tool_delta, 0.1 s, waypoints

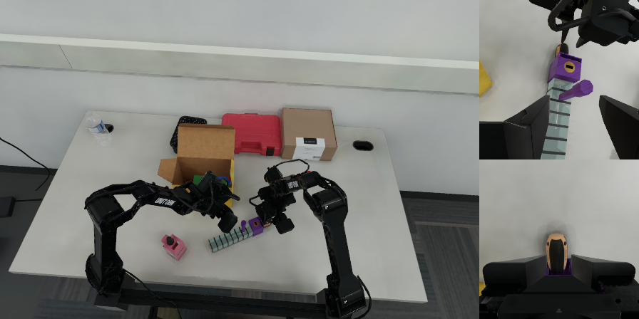R 144 1077 436, -17 98 -9, 41 -1 -91, 29. L -10 960 402, 64 77 9, 51 -33 -80, 41. Camera 1136, 2 84 55, 100 -2 0

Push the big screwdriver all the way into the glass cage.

R516499501501473499475 L500500500501500500501
